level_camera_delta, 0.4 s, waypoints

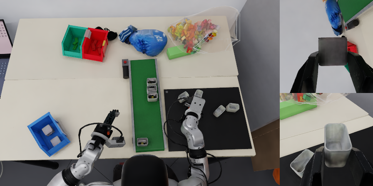R 243 913 355, 35 34 87, 93 -2 -37, 29. L -113 811 250, 36 22 91, -33 94 -10, 36. Camera 1008, -1 92 39, 100 1 0

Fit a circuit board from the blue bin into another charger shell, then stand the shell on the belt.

R372484479490418502486 L546501533509533567486
